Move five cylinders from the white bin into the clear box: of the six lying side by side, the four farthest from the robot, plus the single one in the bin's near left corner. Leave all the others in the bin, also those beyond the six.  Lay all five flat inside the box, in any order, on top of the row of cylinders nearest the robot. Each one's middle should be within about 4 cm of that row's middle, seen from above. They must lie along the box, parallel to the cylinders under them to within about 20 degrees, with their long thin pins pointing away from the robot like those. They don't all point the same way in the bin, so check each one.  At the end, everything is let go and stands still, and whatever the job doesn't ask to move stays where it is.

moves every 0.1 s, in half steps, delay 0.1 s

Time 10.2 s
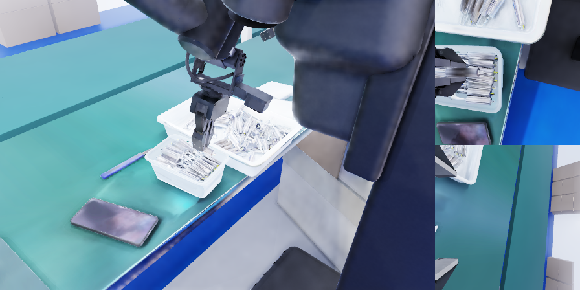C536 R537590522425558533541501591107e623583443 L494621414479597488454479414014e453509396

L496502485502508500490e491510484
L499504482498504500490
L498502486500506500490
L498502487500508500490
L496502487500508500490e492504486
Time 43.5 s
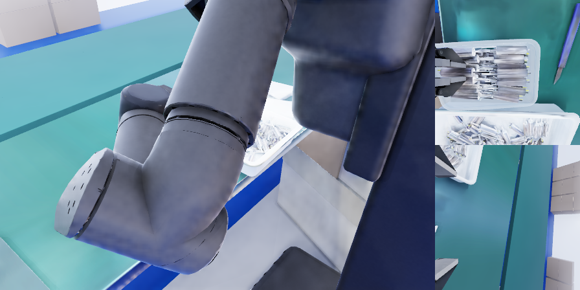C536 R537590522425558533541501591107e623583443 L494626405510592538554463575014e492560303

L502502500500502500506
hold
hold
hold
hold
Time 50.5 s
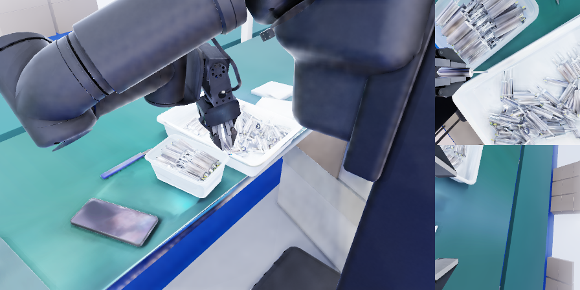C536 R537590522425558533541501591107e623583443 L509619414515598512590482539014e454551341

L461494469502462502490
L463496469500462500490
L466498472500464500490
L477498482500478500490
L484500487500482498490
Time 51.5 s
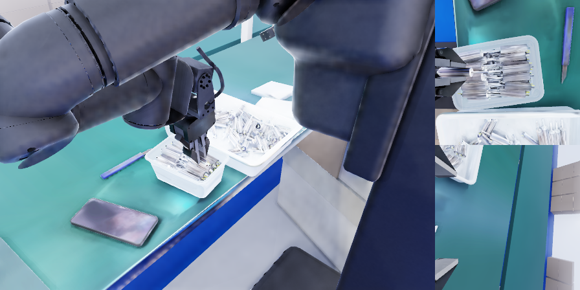C536 R537590522425558533541501591107e623583443 L494620403506599516564484575014e458540319

L495502495502488498490
L495504495500488500490
L494504497500488500490
L495504495502488498490
L496502497502492498490
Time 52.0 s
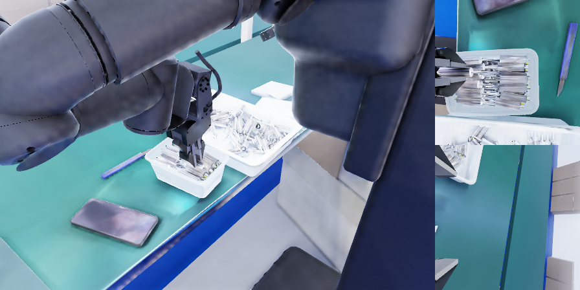C536 R537590522425558533541501591107e623583443 L492621402504598517556484582014e459539317

hold
hold
hold
hold
hold
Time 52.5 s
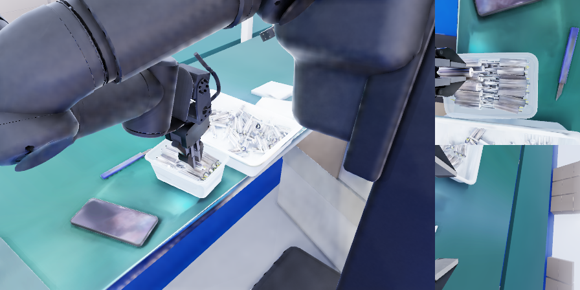C536 R537590522425558533541501591107e623583443 L492621402504598517554483583014e460538317

hold
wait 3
L500512500
L498526500
L498528498
L500522498
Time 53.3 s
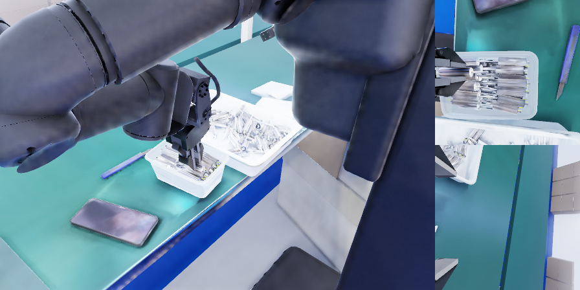C536 R537590522425558533541501591107e623583443 L492624402504598518553482583014e460539317

L500514498
L500512498
L500508498500500500514
L500506498500500500506
L500504498
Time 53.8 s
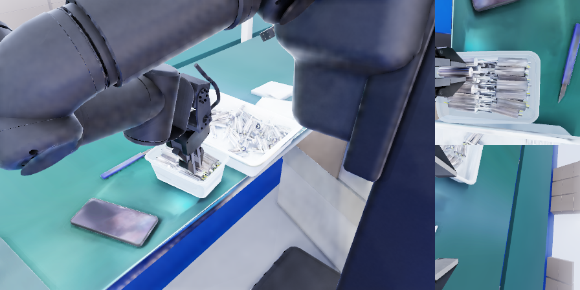C536 R537590522425558533541501591107e623583443 L492626402504598518554482583018e460540317

hold
hold
hold
L498476502
L498450502
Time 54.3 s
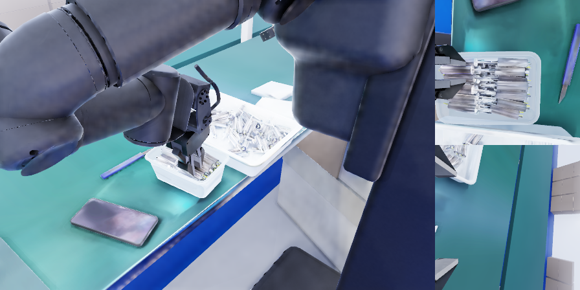C536 R537590522425558533541501591107e623583443 L492626402505598518553483583020e460540317

L486420512500500502525
L481406517500500502526
L483436517504500503518
L488476508504502503505
L498496502
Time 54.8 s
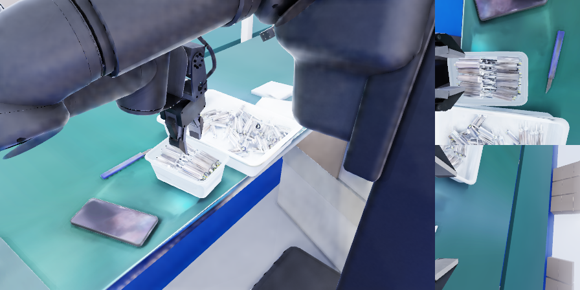C536 R537590522425558533541501591107e623583443 L490611404505598517553483583044e459534316

L498498502
hold
hold
hold
hold
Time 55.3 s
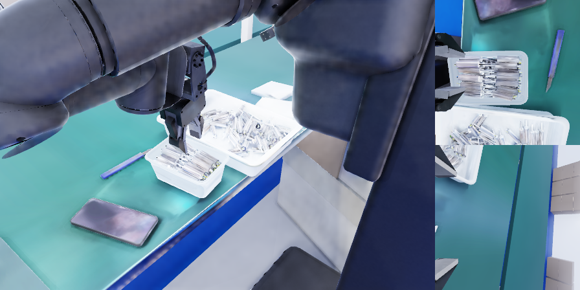C536 R537590522425558533541501591107e623583443 L490610404505598517554483583045e459534316

hold
hold
hold
hold
hold
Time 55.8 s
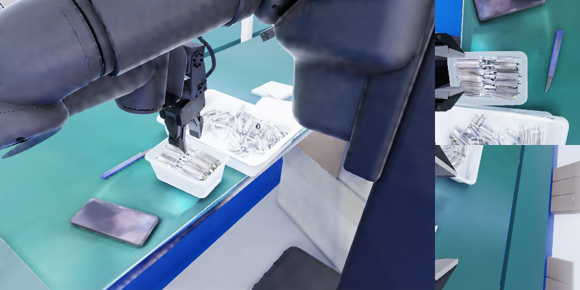C536 R537590522425558533541501591107e623583443 L490610404505598517554483583045e459534316

hold
hold
hold
hold
hold
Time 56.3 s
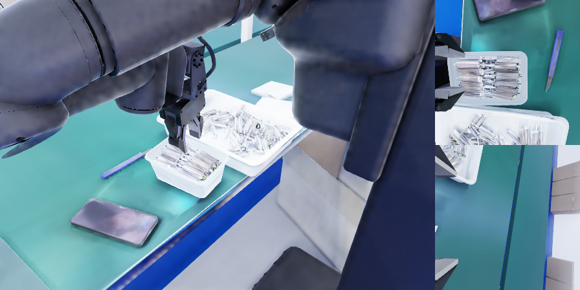C536 R537590522425558533541501591107e623583443 L490610404505598517554483583045e459534316

done
